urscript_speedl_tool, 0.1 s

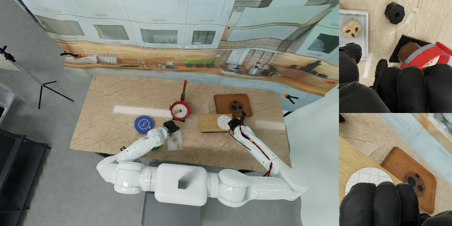R 461 1128 480, -3 2 100, 1 -100 2, 89, tips -66 -87 183, -53 -211 202, -24 -119 108, -11 -113 98, 0 -120 88. L 31 1240 406, -9 99 10, 61 -2 79, 32, tips -45 131 201, -35 166 195, -32 128 106, -16 126 95, -5 130 83. Camera 1332, 1 92 40, 100 -1 0

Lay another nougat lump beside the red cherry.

speedl(in_tool([0.000, 0.000, 0.000, 0.00, 0.00, 0.00]), a=5) # right
rq_move(11) # right
set_thumb([0.000, 0.000, 0.000]) # right
set_index([0.000, 0.000, 0.000]) # right
set_middle([0.000, 0.000, 0.000]) # right
set_ring([0.000, 0.000, 0.000]) # right
set_little([0.000, 0.000, 0.000]) # right
speedl(in_tool([-0.012, -0.029, 0.069, 0.01, 0.09, 0.30]), a=5) # left
rq_move(157) # left
set_thumb([0.000, 0.000, 0.000]) # left
set_index([0.000, 0.000, 0.000]) # left
set_middle([0.000, 0.000, 0.000]) # left
set_ring([0.000, 0.000, 0.000]) # left
set_little([0.000, 0.000, 0.000]) # left
